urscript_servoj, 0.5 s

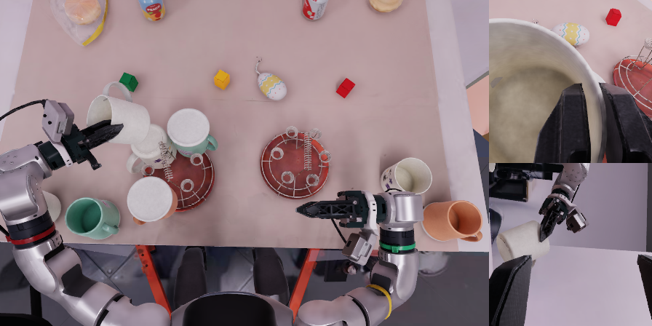R joints -34 -63 2 8 51 -79 76, 200 -125 296, -1 100 6, -13 -6 99, 55. L joints -67 74 -17 34 -51 53 -71, 370 219 263, 56 -77 -30, -70 -64 32, 8. Camera 137 -5 853, 26 -3 -97, -2 -100 2
servoj([-0.5923, -1.0968, 0.0404, 0.1401, 0.8910, -1.3865, 1.3334]) # right
rq_move(89) # right
servoj([-1.1755, 1.2857, -0.2960, 0.5992, -0.8976, 0.9247, -1.2406]) # left
rq_move(229) # left

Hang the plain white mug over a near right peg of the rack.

servoj([-0.5868, -1.0409, 0.0531, 0.1016, 0.7736, -1.3045, 1.2471]) # right
servoj([-1.0957, 1.2353, -0.1360, 0.4341, -1.1764, 1.0836, -1.2481]) # left
rq_move(255) # left
